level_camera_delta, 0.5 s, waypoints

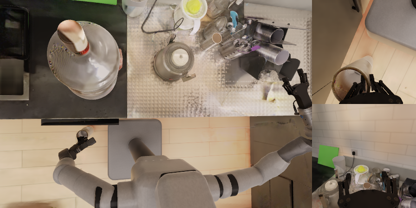R 704 637 134, -46 0 89, 89 -1 46, 72. L -179 1498 -215, 30 91 29, 48 12 -87, 11. Camera 1139, 22 97 3, 98 -22 0

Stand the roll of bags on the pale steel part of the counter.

R500500500500500500500 L489451477498567499489
